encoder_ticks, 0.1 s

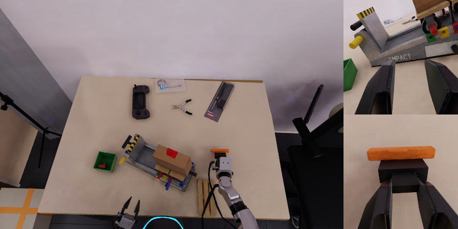R joints -44 -65 46 7 83 13 -24, 398 -241 59, 86 -2 -51, 0 -100 4, 26. L joints 38 55 -17 -38 -5 -21 28, 186 147 108, 96 -27 -7, -28 -91 -29, 33. Camera 67 -24 1099, 48 3 -88, 5 -100 -1
1551,1305,2576,2131,2993,2197,1778,26,2485,2671,1849,1614,1986,1803,2365,33

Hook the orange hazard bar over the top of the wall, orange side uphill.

1549,1273,2573,2050,2920,2143,1757,0,2531,2677,1915,1655,2095,1776,2420,34
